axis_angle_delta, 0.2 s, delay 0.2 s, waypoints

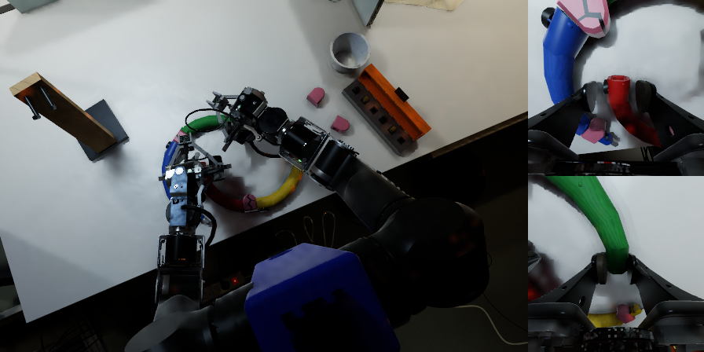R 364 -46 21, 14 9 -99, 55 -84 0, 30. L 304 95 17, 24 -7 -97, -23 -97 1, 60. Camera 93 12 919, 14 -6 -99, -41 -91 0

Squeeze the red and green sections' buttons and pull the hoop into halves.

right position: 0.0 -0.1 0.0; rotation: -0.31 -0.36 -0.88 0.1; gripper: 0.1
left position: 0.4 0.2 0.3; rotation: 0.44 -0.88 0.17 0.7; gripper: 6.2
